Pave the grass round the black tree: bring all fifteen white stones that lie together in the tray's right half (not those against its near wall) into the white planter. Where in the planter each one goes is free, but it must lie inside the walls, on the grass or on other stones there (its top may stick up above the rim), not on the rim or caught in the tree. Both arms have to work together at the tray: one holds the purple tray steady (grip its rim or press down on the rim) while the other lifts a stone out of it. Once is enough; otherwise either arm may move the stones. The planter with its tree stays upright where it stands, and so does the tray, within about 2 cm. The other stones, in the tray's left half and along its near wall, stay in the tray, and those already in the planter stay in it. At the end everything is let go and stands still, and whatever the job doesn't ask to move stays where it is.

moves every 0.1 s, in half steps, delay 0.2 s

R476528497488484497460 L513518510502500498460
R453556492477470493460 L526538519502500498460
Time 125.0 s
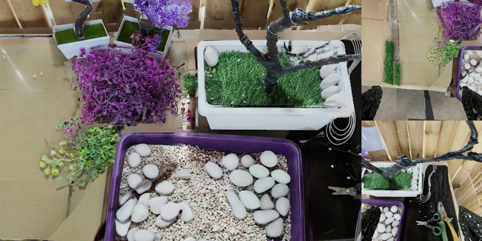C562 R572615314500557583600502499094 L432616311498589546600501503094

R421590489463450486472 L549562526502500496460
R401614484456436479492 L563566529507500495472
R395628486453428472500 L571566530511498495482
R399626486458426465500 L571566532511496493500
R403620489462422459500 L572566535511496493500
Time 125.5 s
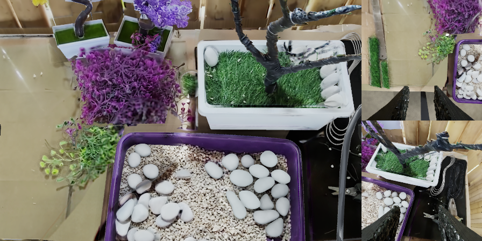C562 R560627314484568571597497524048 L441630314503592540600498497029

R406616491469420456500 L572568537509496493500
R410612496475416455500 L572568537509496491500
R411612500477412453500 L574572539507496491500
R416606508481408456500 L572582543505496491500
R417596519485406460500 L572588543505496493500
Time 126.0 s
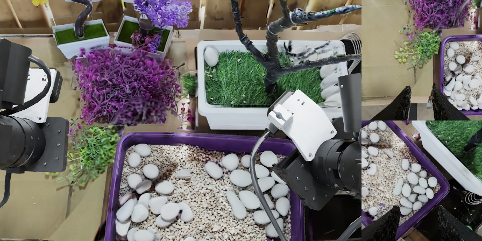C562 R537651313472589537569492572048 L458647316508592538600494493027

R423584535488404466500 L558582539505496493500
R426576552487400472500 L548574536507496495500
R447574556488424481500 L527558527504496496500
R468574551487446486500 L514550516502498500500
R489544525493468491500 L505528511
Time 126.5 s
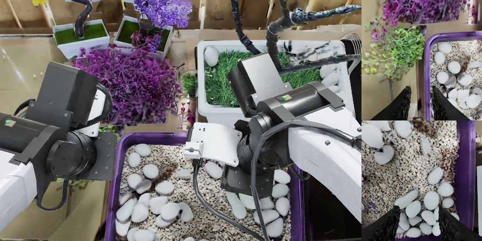C562 R520674317479598505515498599048 L470666320512593535599491491027

R494514513498480496500 L503514508
R497494506500488498500 L503504506
R497492506500492498500 L502502504
R500492504 L500504500
R500496500 L500504500
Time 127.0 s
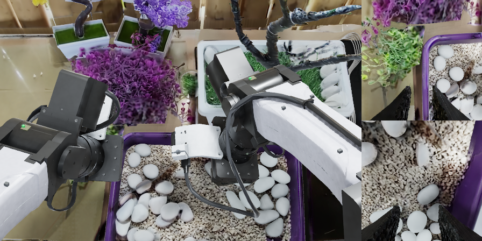C562 R518682321483598498498501600048 L471671322513592536599490491027

R502498496 L500506500
R505502491495498495500 L500504500
R505504489495500495500
R505504489495500495500
R503502492
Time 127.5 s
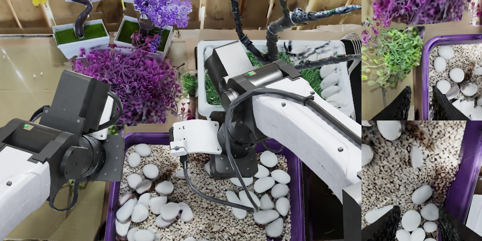C562 R517681323483598500496500600048 L471671322512593536599491491027

R501500494
hold
hold
hold
hold
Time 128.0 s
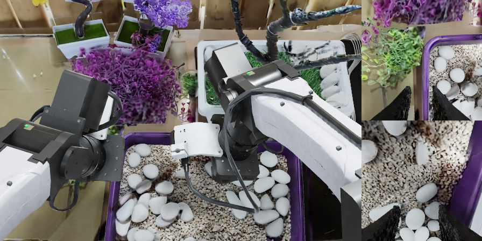C562 R518682322484599498496502600048 L471671322511593536599491492027

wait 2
R487506505502502502500 L508512501500498498500
R477512507 L514522502502498498500
R476528515 L514528502
R481542526506502503500 L507526505
R489546529507504505500 L505524513
R491542529507504505500 L504526517
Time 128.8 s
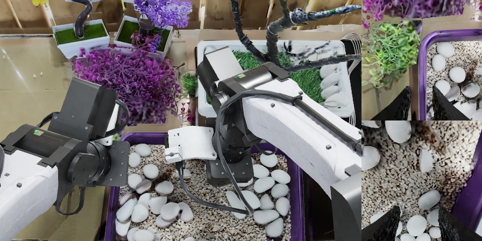C562 R516684321485599496494504600048 L472675321512593535599491491027

R494532519506504503500 L504530519
R499526508 L504532519
R502516504 L502526514
R502514502 L501520510504500498500
R502514502 L499508508
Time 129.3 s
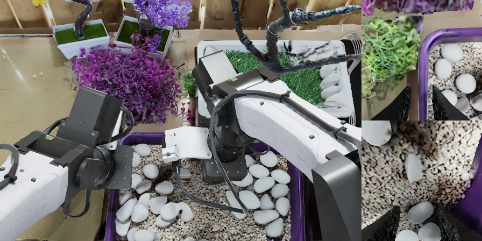C562 R515689324485599497494502600048 L473682322511593535599491492027

R502514500 L499502506502500500500
R502514500 L500500504502500500480
R504514500 L500502504500500500480
R502510500 L496502504500500502491
R502504502 L492502503
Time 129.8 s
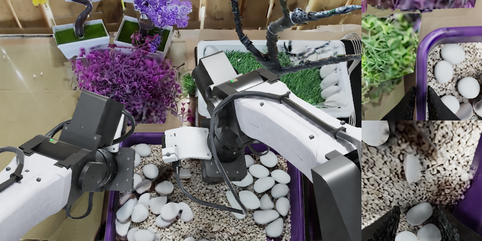C562 R515689324484599498494502600048 L474684322513593536599490492014

R502502504 L492502503
L494502503
L494502503
L494502503
L494502503
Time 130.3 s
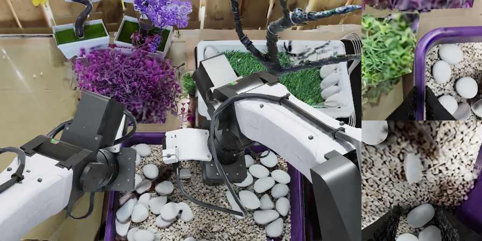C562 R515690324484599498495502600048 L474684322513593536599489492012

L494502503
R502502500498502500460 L494502503
R502500500498502500460 L494502503
R504500496496502500470 L494502503
R503500494496500500470 L494502503
R503500494496500500470 L494502503
R501500494 L494502503
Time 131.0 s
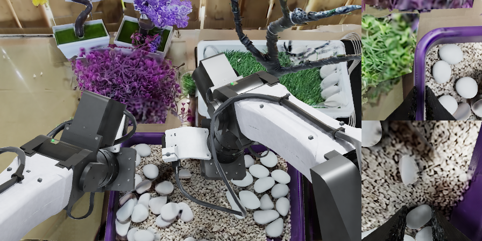C562 R514690325484599499496500600030 L474684322513593536599489492012

R501500494 L494502503
R501500494 L494502503
R501500494 L494502503
R501500494 L494502503
R501498494 L494502503
R501500494 L494502503
R500500496 L494502503
L494502503
L494502503
L494502503
L494502503
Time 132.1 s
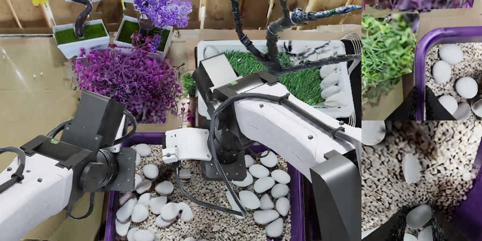C562 R515690324485599498496502600030 L474684322513593536599489492012

R499486494 L494502503
R502472486 L494502503
R511438473500500496490 L494502503
R518404464503500492490 L494502503
R528352483521496472490 L494502503
R531312512542490455490 L494502503
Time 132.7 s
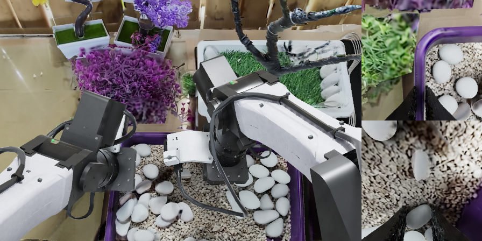C562 R516689320487599493496507600030 L474684322513593536599489492012

R520306567557482440490 L494502503
R520322603564480431490 L494502503
R522386643558486436490 L494502503
R521454668547488441490 L494502503
R525520646529494459490 L494502503
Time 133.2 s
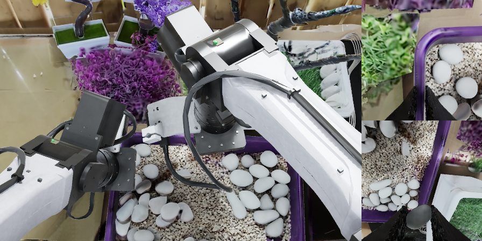C562 R514657330508598519486483598030 L474684322513593536599489492012

R525544618521496476490 L494502503
R529528578517500490490 L494502503
R533528562515502494490 L494502503
R522516549515502496490 L494502503
R510498537517498496490 L494502503
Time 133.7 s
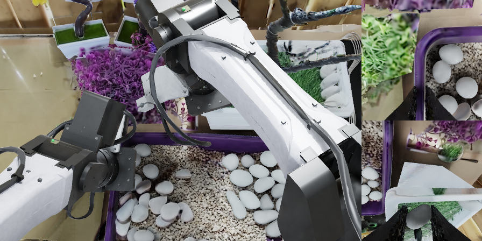C562 R516663348524593526480479596030 L474684322513593536599489492012

R502490532517498496490 L494502503
R504490531517498496490 L494502503
R504490531517498496490 L494502503
R504490531517498496490 L494502503
R503490527514498498490 L494502503
R502490520512500497490 L494502503
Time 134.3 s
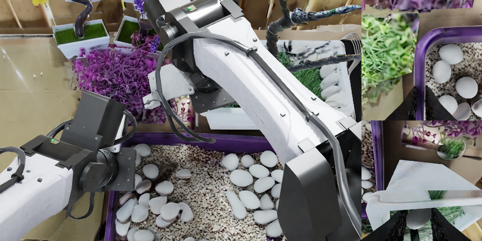C562 R518665351525593527480478595030 L474684322513593536599489492012

R502490514508500499490 L494502503
R501492506 L494502503
R500494502 L494502503
R500496498 L494502503
R500494498 L494502503
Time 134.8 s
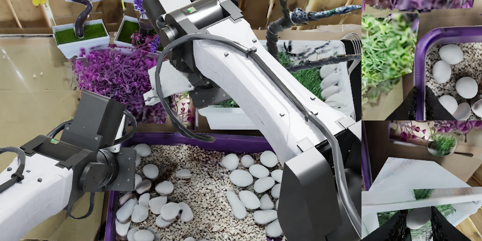C562 R518665354527591532479473594030 L474684322513593536599489492012

R500494498 L494502503
R500494498 L494502503
R500494498 L494502503
R500494498 L494502503
R500494498 L494502503
R500496498 L494502503
R500496500 L494502503
R500496500 L494502503
R500494500 L494502503
R500496500 L494502503
R500496500 L494502503
R500496500 L494502503
R498494500500500502514 L494502503502500502515
R498494498500500502509 L494502503502500504515
R494478481502504500507 L493486495500500502510
R490460463502506498500 L495468487498500500500
R490454410499532510500 L485442474496502500500
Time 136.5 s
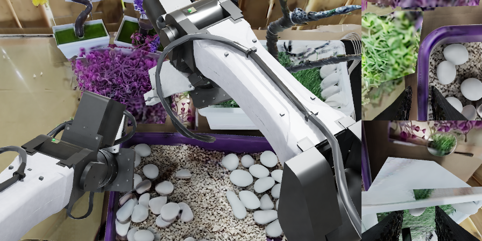C562 R518665354527591532479473594039 L473685322511593535599491492025

R494454360496556518500 L474414465496502500500
R495480332490576533486 L460398459
R498504329486590547486 L449400456498502498500
R506528348487596559493 L445414449496506498500
R506540366489598563500 L446424445496508496500
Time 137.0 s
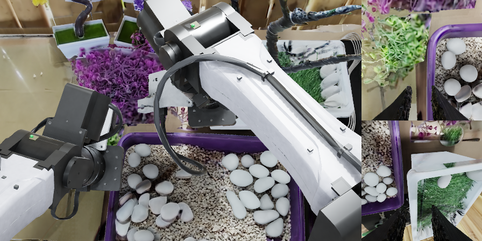C562 R519656337525593528505470595029 L468675319509593535599493493026

R499544389498596568500 L448428444497510492500
R492542412508594573500 L452430444497512490500
R496552431517594577500 L456430447497512490500
R496558447523594577500 L458432445499514488500
R496574463519572559500 L467434456503510488500
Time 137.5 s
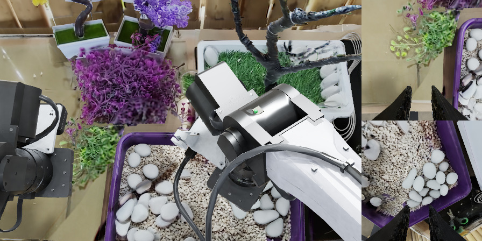C562 R526664308505598517562484577025 L452664312506594534600495495026

R494584479515552542500 L476436467505508489500
R483556504509530529500 L501450478505508491500
R478526518508518521500 L514464485505510489500
R470496529510510517500 L524474485503508488500
R473494521506506515500 L523474489505508489500
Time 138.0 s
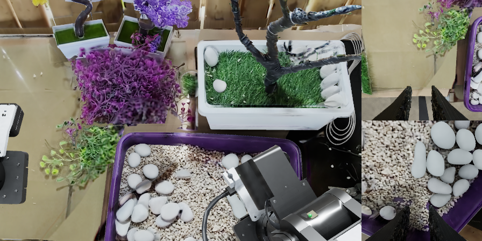C562 R532679296491597525587495548025 L442656308506594534600495495026

R479498512503504510500 L523472491507506489500
R481500508501504510500 L521472492507504489500
R485500504499502508500 L519474496507504491500
R490502503 L512484499505502493500
R494504499 L508496499
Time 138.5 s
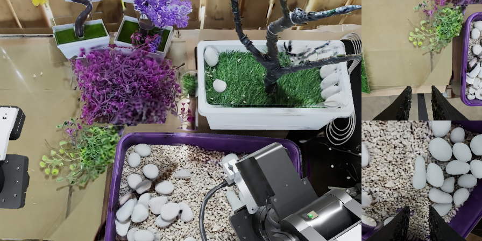C562 R529678299487595529589499545025 L443654307509593535599493493026

R498504500 L504502498
R500504500
hold
hold
hold
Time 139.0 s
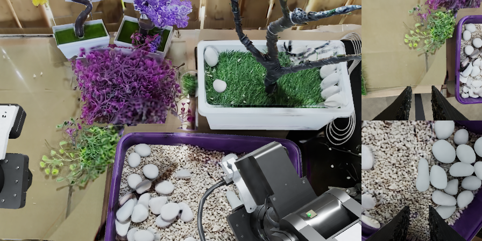C562 R528678300485595528590501544025 L445652306513592536599490491026

hold
R494526515506510501500
R488552531512520503500
R491564521506516503500
R499560506502508498500
R502530504504504496500
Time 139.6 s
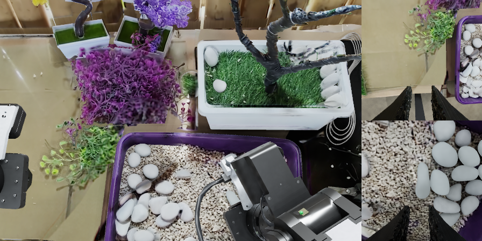C562 R527683301485595529591502540025 L445652306513592536599490491026

R504516500504502496500
R496510520
R489510539
R490510535501500494500
R492498531506500497500
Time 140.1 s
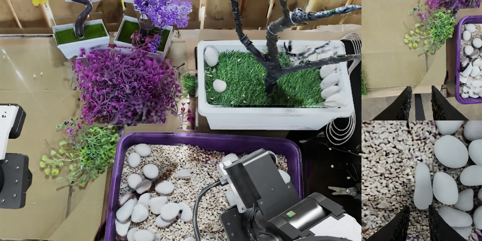C562 R527689302486595528592503538025 L445652306513592536599490491026

R503500512
R505500507
R505500507
R507500505
R507500505
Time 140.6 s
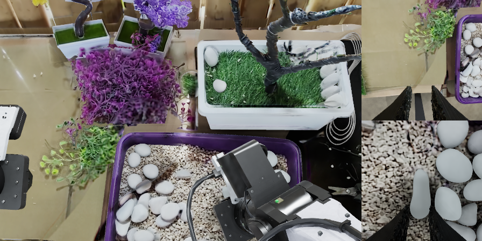C562 R525690306486595528592503538025 L445653306513592536599490491026

R507500505
R505500505
R506500503
hold
hold
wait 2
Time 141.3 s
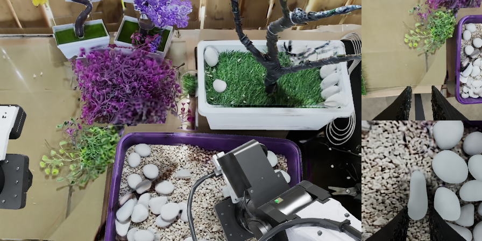C562 R525690306487595530593501538025 L445653306513592536599490492026

R500500498498500500486
R500502498498500500486
R503486490496500500479
R508470483492500497480
R515432478491500489480
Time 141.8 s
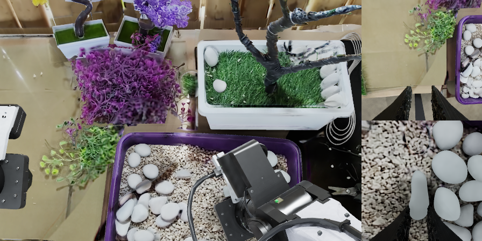C562 R526690306488595530592500538021 L445653306512592536599490492026

R519394476494502483490
R520356514502502464490
R521344543504502444490
R515360582504500428490
R518390603500500415490
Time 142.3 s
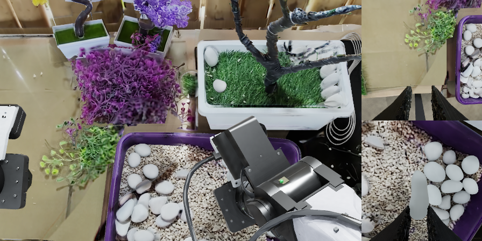C562 R525673310495595532592492538021 L445653306512592536599490492026

R523436617496498411490
R525458630494496413490
R527498614494496433490
R529524598496496451490
R539536549492498469490
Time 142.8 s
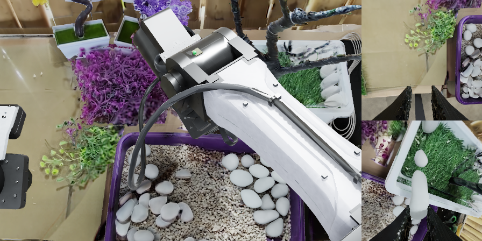C562 R519655342531586540580453537021 L445653306512592536599490492026

R541532525492502481490
R529514507495502487490
R518504502499502492490
R514504498497502492490
R512504497497502494490
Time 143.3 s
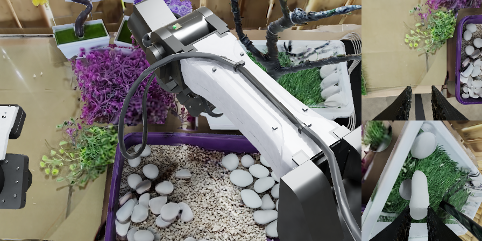C562 R522661351542582538572444540021 L445653306512592536599490492026

R512504497497502494490
R512504497497502494490
R510504499499502494490
R508502499
R508498499
R506498499
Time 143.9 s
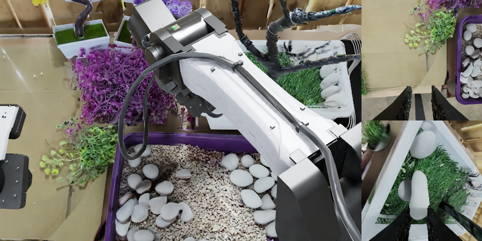C562 R522662351544581538571443540021 L445653306512592536599490492026

R504498498
R502500496
hold
hold
hold
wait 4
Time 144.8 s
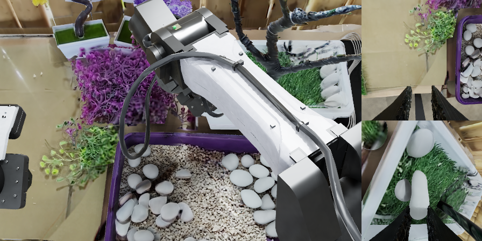C562 R523662351545581538571442540021 L445653306512592536599490492026

R500498498500500502514
R498498496498500502509
R495482475498508504507
R491466455497514506500
R483462403503546523500
R476462360510574537500
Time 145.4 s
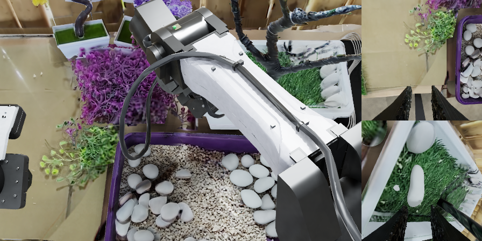C562 R524662350546581536571442540030 L445653306512592536599490492026

R477476336516592552500
R485498317513600560500
R502522331515606558500
R507530356524610557500
R509538374530612554500
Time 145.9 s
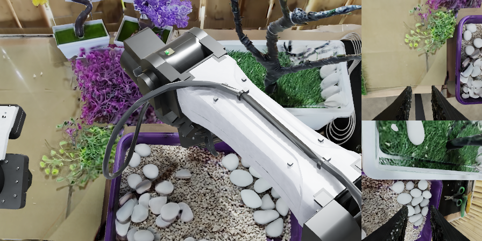C562 R524659327543587523589455501029 L445653306512592536599490492026

R505542390538610555500
R507554406544610551500
R512564417549610550500
R511576439538586537500
R509584459527562527500
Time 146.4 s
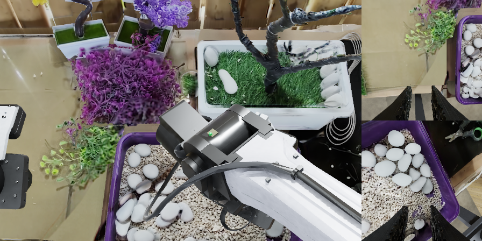C562 R533668301536592514577479439029 L445653306512592536599490492026

R492558485518536522500
R480532498514520520500
R473508507512510519500
R478502501508506515500
R482502496505504513500
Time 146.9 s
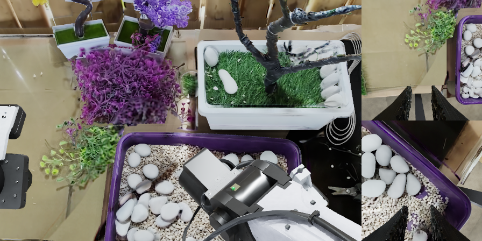C562 R538679294534593515555493417029 L445653306512592536599490492026

R485502492503504510500
R487502492501502510500
R491502493499500506500
R495502495
hold
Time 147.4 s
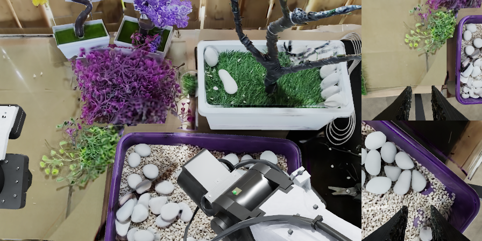C562 R536679294530594517553499415029 L445653306512592536599490492026

hold
hold
hold
R499532508504498502500
R494564517507498505500
R498568514504498502500
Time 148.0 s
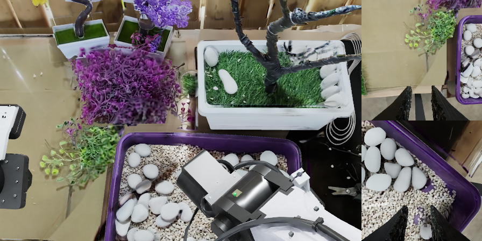C562 R535680294529594517553499415029 L445653306512592536599490492026

R501558512500500500500
R501536510
R505522505496498498500
R524516517496496496500
R543516531496492496500
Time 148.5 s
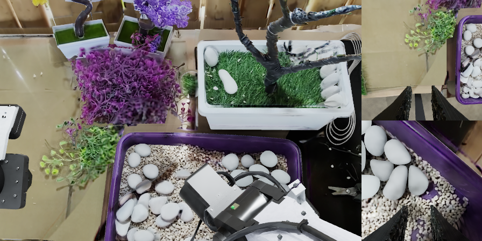C562 R535689294527594519553502415029 L445653306512592536599490492026

R543516525495496495500
R531514514495498495500
R511510505496496496500
R508510503496496496500
R506510501496494496500
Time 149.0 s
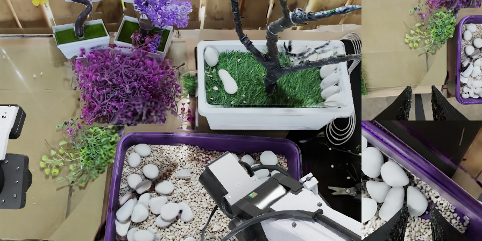C562 R540690297528594518552501414029 L445653306512592536599490492026

R508508503496496496500
R508508503496496496500
R508508503496496496500
R506506501496496496500
R504504500
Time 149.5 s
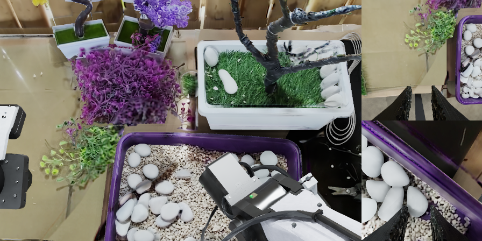C562 R540691297527594518553501415029 L445653306512592536599490492026

R504502502
R504502502
R504500500498500498484
R504500500498500498484
R509484493496502498476
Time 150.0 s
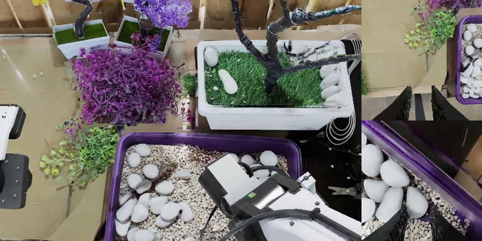C562 R540691297528594518554500416027 L445653306512592536599490492026

R512468487495502495477
R506430483489494489477
R496392483486486484490
R457366519485462476490
R431362542482438468490
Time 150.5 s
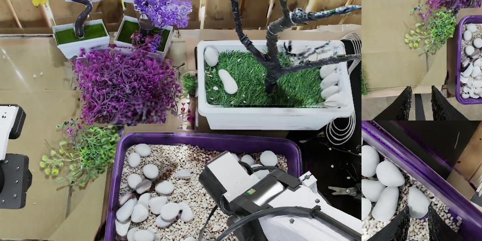C562 R541688296530594514555495416024 L445653306512592536599490492026

R419378569479420455490
R426398582478410447490
R444408600482406446490
R450408617488404446490
R470420639495406455490
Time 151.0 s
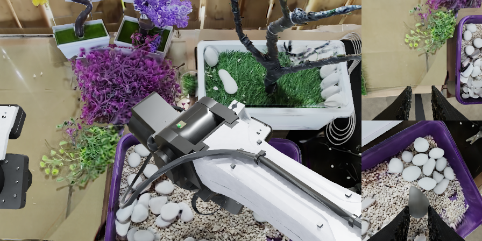C562 R521667313535591522581482445024 L445653306512592536599490492026

R486432657498408462490
R516466643499430474490
R529490634506452487490
R528508588505474493490
R518514554504486496490
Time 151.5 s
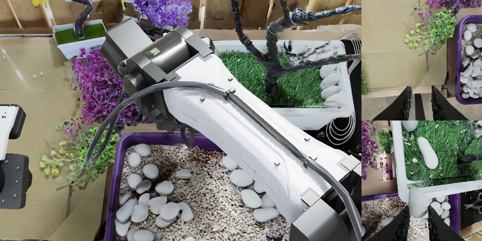C562 R515658340536586537593464492024 L445653306512592536599490492026

R502506530506492501490
R496502518506496501490
R493500511506498503490
R493498509506500503490
R493498509506500503490
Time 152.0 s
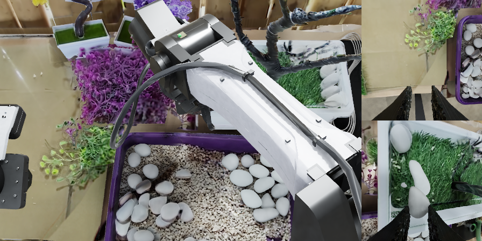C562 R520660347536585539592461500024 L445653306512592536599490492026

R493498509506500503490
R495498507
R496498504
R498498502
hold
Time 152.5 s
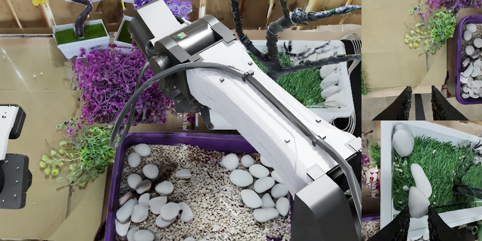C562 R519660348535585540593462499024 L445653306512592536599490492026

hold
hold
hold
R502496500500500500514
R502496498500502500509
R492478479494496499507
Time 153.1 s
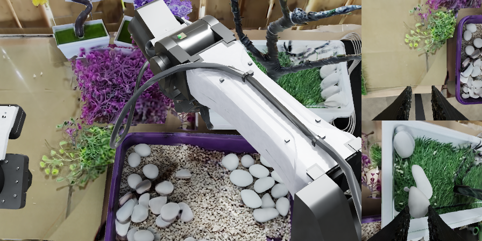C562 R519660348535585541593462499024 L445653306512592536599490492026

R485460458488488499500
R480468415474458513500
R470480374461428526500
R494508346448410534500
R514542330432402534500
